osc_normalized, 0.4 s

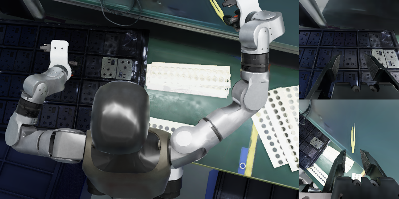R 371 -255 285, 57 33 -75, 49 -87 -1, 33. L 314 215 99, 71 -3 -70, -4 -100 0, 57. Camera -133 -55 1151, 29 1 -96, 4 -100 0

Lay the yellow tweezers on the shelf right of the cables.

done
